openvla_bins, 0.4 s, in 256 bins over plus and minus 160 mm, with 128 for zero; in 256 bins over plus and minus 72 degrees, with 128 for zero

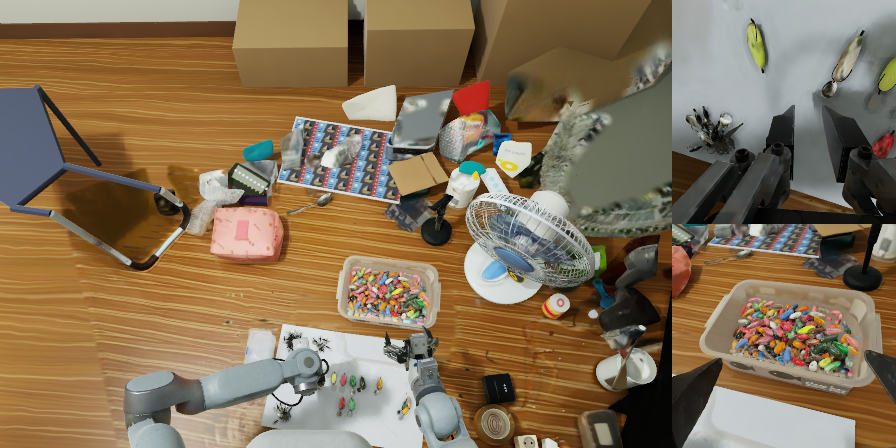R 189 290 1338, -13 -47 88, 99 -13 8, 101. L -74 487 1447, 2 46 89, 98 -18 7, 20. Camera 1560, -2 -46 -89

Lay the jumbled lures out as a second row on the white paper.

128 128 128 128 128 128 255 93 111 138 127 119 112 54
